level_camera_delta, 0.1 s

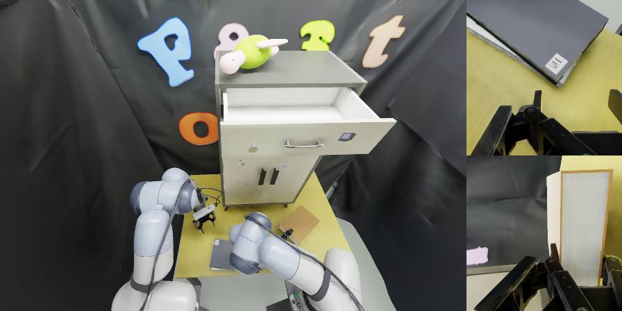R 394 1208 429, 76 17 62, -14 99 -11, 39. L -147 1157 428, 33 79 -52, -84 -1 -55, 74. Camera 1309, 1 73 68, 100 -1 0

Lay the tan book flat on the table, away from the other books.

R526512525498499501461 L500500500500500500499
